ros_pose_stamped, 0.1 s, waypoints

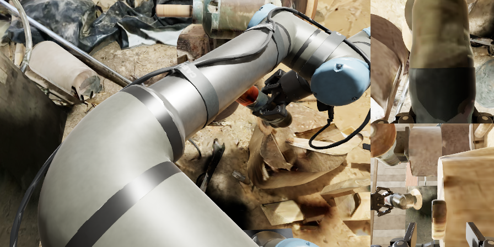R 343 -680 197, 32 95 0, 0 0 -100, 62. L 406 -224 383, 11 44 -89, -97 24 0, 53. Camera 79 4 942, 44 -2 -90, -4 -100 1
right_pose: {position: {x: 0.3426, y: -0.6802, z: 0.1969}, orientation: {x: -0.698, y: 0.114, z: -0.113, w: 0.698}}
right_gripper: {position: 0.0616}
left_pose: {position: {x: 0.4055, y: -0.2236, z: 0.3826}, orientation: {x: -0.601, y: 0.765, z: 0.142, w: 0.184}}
left_gripper: {position: 0.0533}

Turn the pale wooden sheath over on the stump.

right_pose: {position: {x: 0.3571, y: -0.6448, z: 0.1995}, orientation: {x: -0.698, y: 0.115, z: -0.110, w: 0.698}}
right_gripper: {position: 0.0620}
left_pose: {position: {x: 0.4047, y: -0.2234, z: 0.3829}, orientation: {x: -0.601, y: 0.765, z: 0.142, w: 0.184}}
left_gripper: {position: 0.0129}
